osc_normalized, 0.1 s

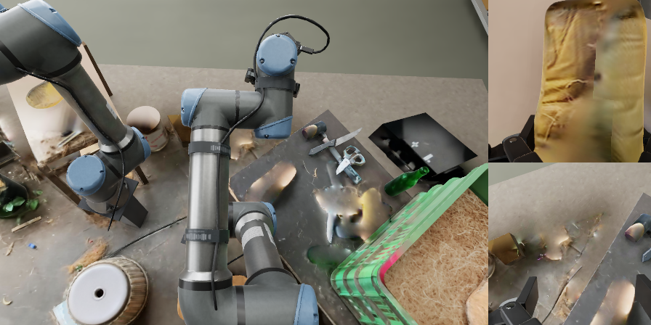R 375 -256 407, 46 -1 -89, 0 -100 1, 87. L 344 572 65, -6 -30 -95, -43 -85 29, 80. Camera -167 -275 1086, 39 3 -92, 31 -95 10

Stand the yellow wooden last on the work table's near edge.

[0.000, 0.000, 0.000, 0.000, 0.000, 0.000, -0.99, 0.167, -0.163, 0.006, -0.017, -0.074, -0.176, 0.10]
